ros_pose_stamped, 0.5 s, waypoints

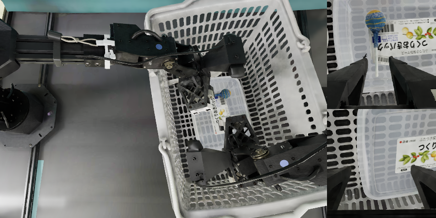R -85 -141 123, 26 4 -96, 95 19 26, 66. L 45 -89 136, -4 -48 -88, -99 -11 11, 24. Camera -135 1 684, 24 4 -97, 2 -100 -4
right_pose: {position: {x: -0.0848, y: -0.1406, z: 0.1225}, orientation: {x: 0.628, y: 0.766, z: 0.099, w: 0.089}}
right_gripper: {position: 0.0656}
left_pose: {position: {x: 0.0450, y: -0.0892, z: 0.1357}, orientation: {x: 0.731, y: -0.636, z: 0.145, w: 0.201}}
left_gripper: {position: 0.0240}

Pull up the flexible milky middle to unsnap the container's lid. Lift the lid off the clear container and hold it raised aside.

right_pose: {position: {x: -0.0815, y: -0.1444, z: 0.0858}, orientation: {x: 0.630, y: 0.765, z: 0.102, w: 0.085}}
left_pose: {position: {x: 0.0447, y: -0.1067, z: 0.1004}, orientation: {x: 0.737, y: -0.626, z: 0.126, w: 0.220}}
left_gripper: {position: 0.0238}
